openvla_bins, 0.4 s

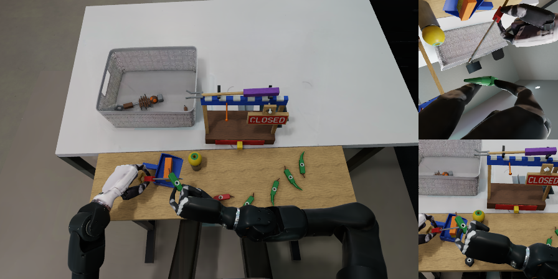R -78 124 695, -53 -55 64, -84 23 -49, 14, tips 2 94 165, 2 130 184, -10 96 122, -27 101 119, -48 106 117. L -187 122 827, 61 16 78, 3 -98 18, 15, tips -4 106 163, -3 143 171, 7 109 114, 24 112 115, 42 111 114. Camera 862, -4 -45 -89

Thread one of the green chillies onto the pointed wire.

153 112 108 128 119 154 0 128 128 128 128 128 128 128 128 128 128 128 128 128 128 128 144 127 122 132 146 109 0 128 128 128 128 128 128 128 128 128 128 128 128 128 128 128
